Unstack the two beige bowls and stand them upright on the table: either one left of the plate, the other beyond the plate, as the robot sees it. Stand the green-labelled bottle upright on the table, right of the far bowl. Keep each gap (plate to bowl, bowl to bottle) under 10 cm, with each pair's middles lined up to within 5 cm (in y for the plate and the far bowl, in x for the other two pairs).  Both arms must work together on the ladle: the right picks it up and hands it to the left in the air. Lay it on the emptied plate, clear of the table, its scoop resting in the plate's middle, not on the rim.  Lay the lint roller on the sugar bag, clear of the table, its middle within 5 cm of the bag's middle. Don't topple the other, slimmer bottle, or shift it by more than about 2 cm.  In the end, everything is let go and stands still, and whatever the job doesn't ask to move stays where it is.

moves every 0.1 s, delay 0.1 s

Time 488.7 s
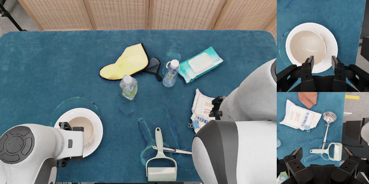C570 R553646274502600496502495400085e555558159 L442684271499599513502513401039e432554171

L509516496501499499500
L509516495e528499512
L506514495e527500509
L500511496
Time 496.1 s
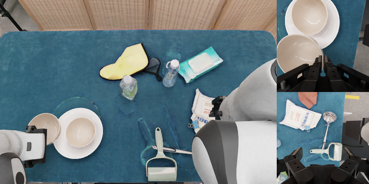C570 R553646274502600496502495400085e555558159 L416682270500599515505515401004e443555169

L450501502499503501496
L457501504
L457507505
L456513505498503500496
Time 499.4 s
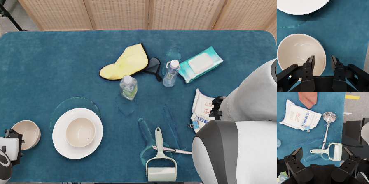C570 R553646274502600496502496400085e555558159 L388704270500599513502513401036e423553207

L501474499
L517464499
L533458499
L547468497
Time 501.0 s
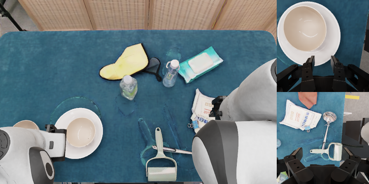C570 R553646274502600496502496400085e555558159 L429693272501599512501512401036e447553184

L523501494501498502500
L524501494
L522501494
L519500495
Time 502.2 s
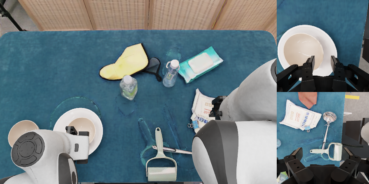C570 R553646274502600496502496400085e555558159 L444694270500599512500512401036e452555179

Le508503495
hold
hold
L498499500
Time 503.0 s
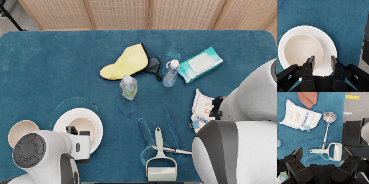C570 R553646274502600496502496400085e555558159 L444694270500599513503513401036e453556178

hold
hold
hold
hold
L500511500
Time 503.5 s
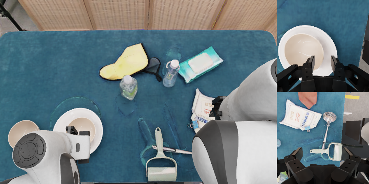C570 R553646274502600496502496400085e555558159 L444694270500599513503513401036e454556178

L500521502
L500525503
L501527504
L502525504
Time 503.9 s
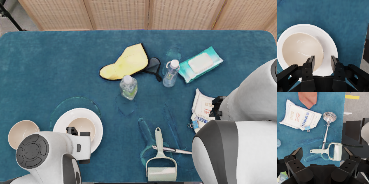C570 R553646274502600496502496400085e555558159 L444697270498599513503513401036e453555183

L503522505
L505515506
L506510506
L507505507
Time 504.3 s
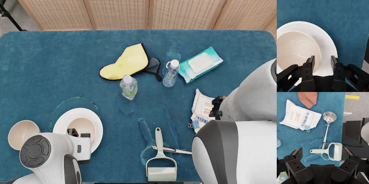C570 R553646274502600496502496400085e555558159 L443702270499599512503512401036e449553194

L506503507
L505502506
L504502506
L504502504501500500464
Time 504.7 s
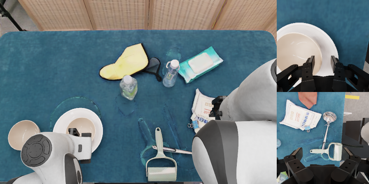C570 R553646274502600496502496400085e555558159 L443703271499599513502513401036e448553196

L503502503501499500464
L502501501500499500467
L501501500500499500477
L500500500500500500487
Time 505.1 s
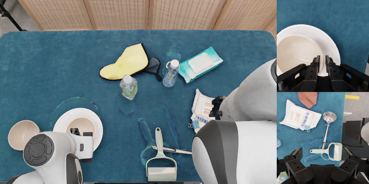C570 R553646274502600496502496400085e555558159 L444703272499599513502513401009e446553198

L499500499500500500495
L499500498500500500495
L499500498500500500495
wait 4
L499490498
L499479498
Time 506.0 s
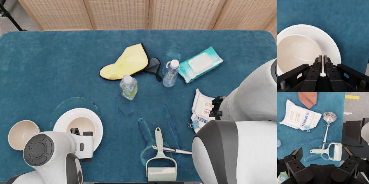C570 R553646274502600496502496400085e555558159 L444703272500599514503514401005e447553197

L499462498
L498446501
L498451504503502502496e538521412
L498461505504502502496e529519434
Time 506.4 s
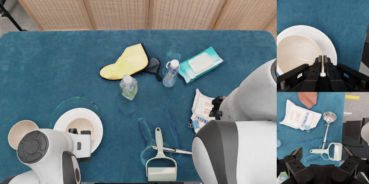C570 R553646274502600496502496400085e555558159 L445697270501599511504511401004e451554186

L498476503503502502496
L499487500
L499494498
L500496498
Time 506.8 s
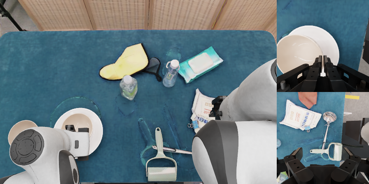C570 R553646274502600496502496400085e555558159 L444690272500599514504514401004e456557174

L499496498
L499497499
L499497500
hold
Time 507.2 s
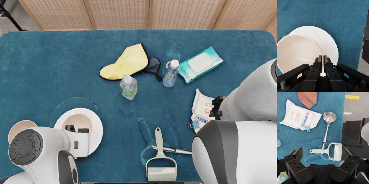C570 R553646274502600496502496400085e555558159 L444689272500599513502513401004e457558172

hold
hold
hold
hold
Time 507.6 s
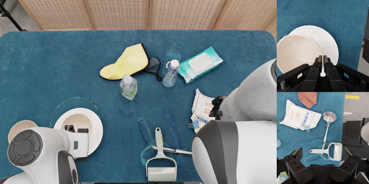C570 R553646274502600496502496400085e555558159 L444689272499599514502514401004e458558172

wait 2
L499501514
L497502527
L495502542
L494503553
L496505560
L500506549
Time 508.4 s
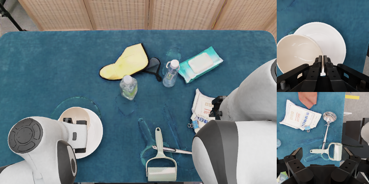C570 R553646274502600496502496400085e555558159 L441688279497599514501514401004e457557180

L502507550500499496496
L503506552500499497496
L502505557501498497496
L503503550501498496496
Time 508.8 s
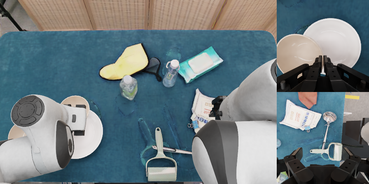C570 R553646274502600496502496400085e555558159 L439689291496599512500512401004e452554195

L504503551502498495496
L505502540502498495496
L508501539503498494496
L508500537503498493496
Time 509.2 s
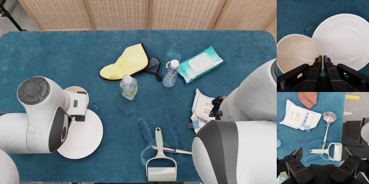C570 R553646274502600496502496400085e555558159 L437691301493599511500511401004e441554208

L507500545504498493496
L507500542503497491496
L505512543502497492496
L503524541500497493496
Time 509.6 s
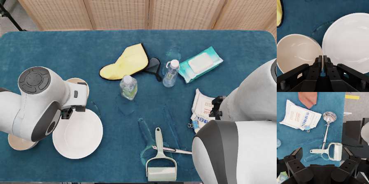C570 R553646274502600496502496400085e555558159 L437691310495599514499514401004e424555216

L504527537499498495496
L505530528499498495496
L504531521499498496496
L503528516500498497496
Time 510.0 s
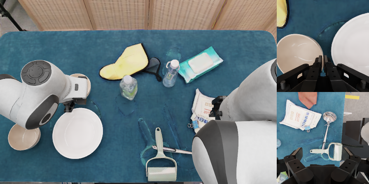C570 R553646274502600496502496400085e555558159 L437697317498599513500513401004e413560225

L502525514500498498496
L503517514501498498496
L503510515502498498496
L502505515503498498496
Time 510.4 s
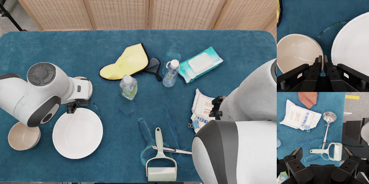C570 R553646274502600496502496400085e555558159 L437704317498599511500511401004e410564231

L501502514503498498496
L501502513503498498496
L501502513503498498496
L502503512502499498532
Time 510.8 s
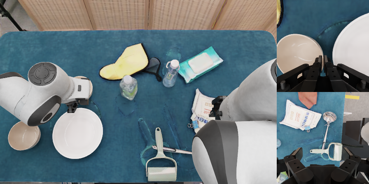C570 R553646274502600496502496400085e555558159 L437704318498599512501512401004e409565232

L502503508501499498532
L502502504501499498529
L501501501500500499520
L500500499500500500511
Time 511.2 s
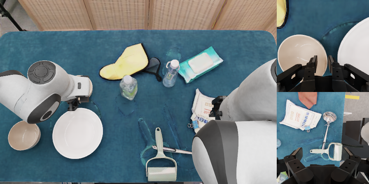C570 R553646274502600496502496400085e555558159 L438705321500599513503513401029e408566233

hold
hold
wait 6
L499485499500503501500
L499471499499506501500
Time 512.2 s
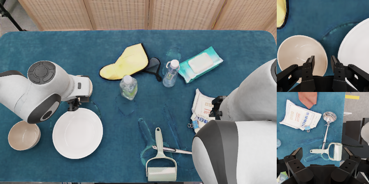C570 R553646274502600496502496400085e555558159 L438705321500599513503513401036e408566233

L499448498497510501511
L496432495496513502511
L508428496495517504517
L520431496495519505509
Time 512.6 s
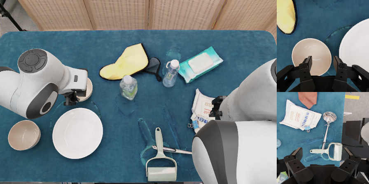C570 R553646274502600496502496400085e555558159 L440691323503599513494513401048e410562226

L534452498494518505515
L542469499494516504508
L544483501494513502506
L535492501494510499500
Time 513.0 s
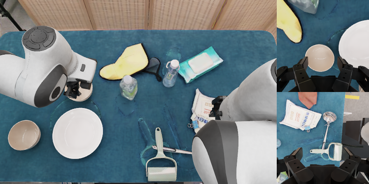C570 R553646274502600496502496400085e555558159 L449676324499599510478510403064e420557219

L535495503494510498508
L536496506494510498508
L542496508494510498505
L536497507494508498500
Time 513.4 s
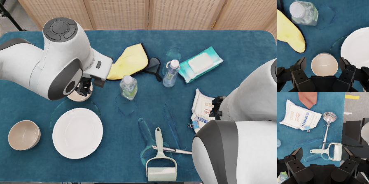C570 R553646274502600496502496400085e555558159 L460672325498600508468507406071e421557222

L538497508494508498507
L540497509494508499507
L544496510494509499508
L537497508494507498500
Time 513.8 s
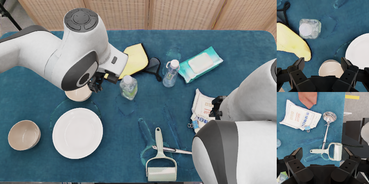C570 R553646274502600496502496400085e555558159 L472670328498600506459505409078e420560228

L535504508494507498506
L530510508494506499506
L527514508494506499500
L525514506494505499500
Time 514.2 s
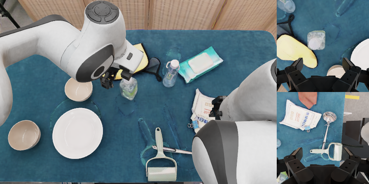C570 R553646274502600496502496400085e555558159 L482669330499600504453503412084e421564234

L522513505495504499500
L515509505496503499500
L509510504496501499500
L505510503496500500500
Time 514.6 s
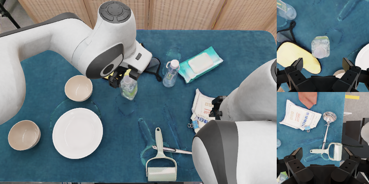C570 R553646274502600496502496400085e555558159 L488672331499600503449502414084e422567239

L503512502497500500500
L504513501497500500500
L505513501497500500500
L505512501
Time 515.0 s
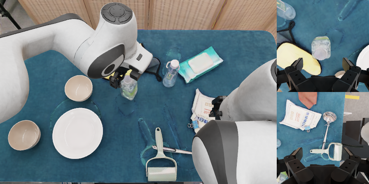C570 R553646274502600496502496400085e555558159 L488675331499600502449501414084e422569241

L505509502
L504507502
L504504502
L504503502
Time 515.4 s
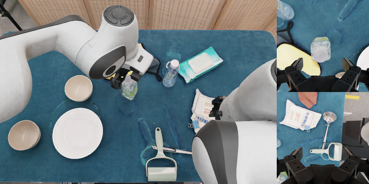C570 R553646274502600496502496400085e555558159 L489677331498600501449500414084e422570243

L504503502
L504503502
L503503502
L502503501
hold
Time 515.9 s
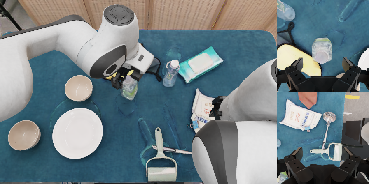C570 R553646274502600496502496400085e555558159 L490677332499600501449500414084e422570244

hold
hold
L499498499
L499498499
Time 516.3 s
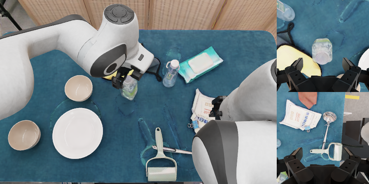C570 R553646274502600496502496400085e555558159 L490678332500600499449499414084e421571245

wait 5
L500512499
L500525500500499500500
L500538500
L503548500500498498500
L505545501500498497500
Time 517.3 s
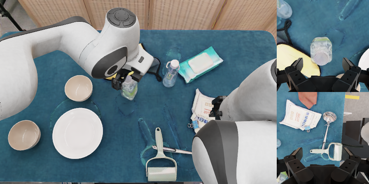C570 R553646274502600496502496400085e555558159 L489683332497600499450498414084e422573246

L506537500501499497500
L505528501501499497500
L505521502502499497500
L504513502502500497500
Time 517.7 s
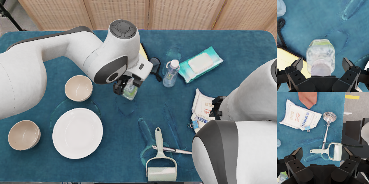C570 R553646274502600496502496400085e555558159 L489693331497600498451497413084e422577250

L504509502502500497500
L504506502502500497500
L504505502502500497500
L503505502
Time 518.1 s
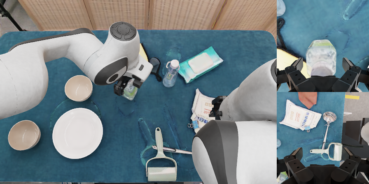C570 R553646274502600496502496400085e555558159 L489694332497600498451497413084e422578251

L503506501
L502506500501500498460
L502505499500500499460
L501502499500500499460
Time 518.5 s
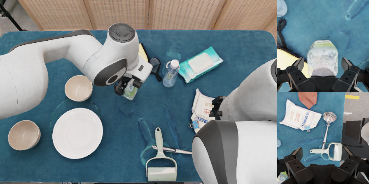C570 R553646274502600496502495400085e555558159 L490695332499600500451499413076e422578251

L501500500500500500460
L500499501500500500460
L500499500500500500460
L500499500500500500460
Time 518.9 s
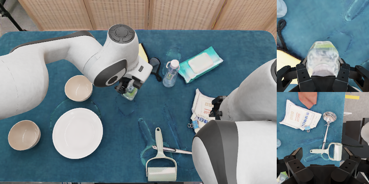C570 R553646274502600496502495400085e555558159 L490696332500600500451500413055e422578252

L500499500500500500460
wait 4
L500490500
L500481500
L500466500
L500451499
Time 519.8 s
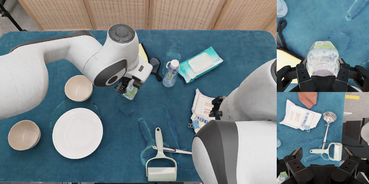C570 R553646274502600496502495400085e555558159 L490695332500600500451500413055e422577251

L497457498
L494468497
L494482495498501502490
L495491493496501501490
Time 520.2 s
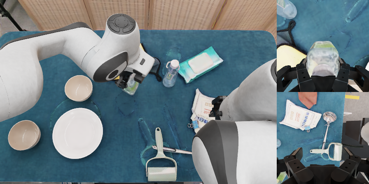C570 R553646274502600496502495400085e555558159 L491685334500600503452503412055e423573247

L496495492496501500490
L497495493496502500490
L497495495497502500490
L498495497
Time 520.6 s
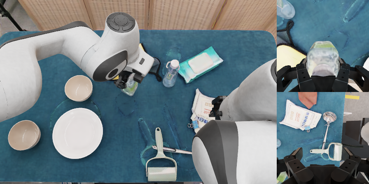C570 R553646274502600496502495400085e555558159 L490684332500600500451500413055e423573247

L499496499
L500497500
L500498501
hold
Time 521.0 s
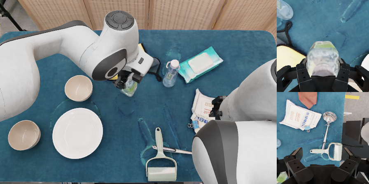C570 R553646274502600496502495400085e555558159 L490683332500600499450499413055e423572246

hold
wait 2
L492501499500492500490
L483502498500485500490
L474503496501478500490
